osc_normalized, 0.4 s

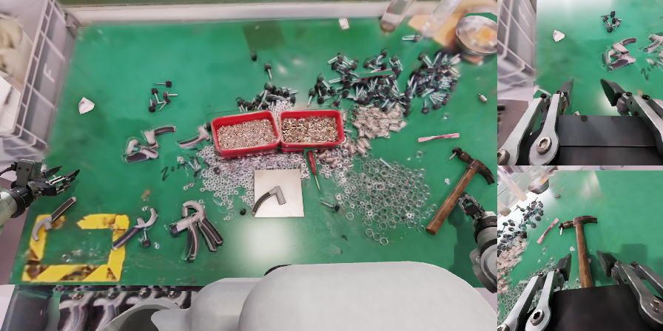R 290 -565 79, 62 -38 -69, -67 -71 -20, 53. L 367 577 120, 67 -14 -73, -20 -98 0, 52. Camera 108 69 888, 34 0 -94, 0 -100 0

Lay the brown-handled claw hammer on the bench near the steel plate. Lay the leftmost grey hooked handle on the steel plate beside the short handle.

[0.001, 0.002, 0.001, 0.000, 0.000, 0.000, -0.19, -0.296, 0.161, -0.089, 0.001, -0.014, -0.118, -0.14]
